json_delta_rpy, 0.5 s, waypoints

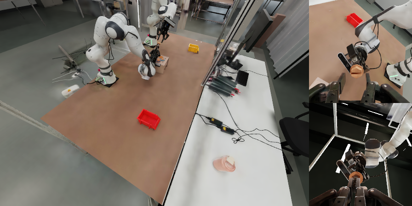R 391 -130 339, -3 78 63, -95 17 -25, 9. L 389 -74 387, 2 -76 -65, -76 -43 49, 44. Camera 853 -1147 882, -23 55 -80, 88 46 6

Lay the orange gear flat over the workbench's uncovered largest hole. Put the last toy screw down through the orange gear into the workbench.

{"right": {"position": {"x": 0.2, "y": 0.0, "z": -0.1}, "grip": 0.00}, "left": {"position": {"x": 0.6, "y": -15.1, "z": -10.7}, "rotation": {"roll": -0.1, "pitch": -0.1, "yaw": 0.1}}}
